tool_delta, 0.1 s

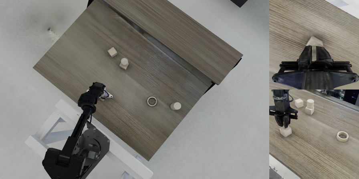R -132 954 79, -1 100 -1, -97 0 23, 7. Camera 1007, 0 99 11, 100 0 0

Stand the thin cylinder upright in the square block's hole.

R500502507500501500493
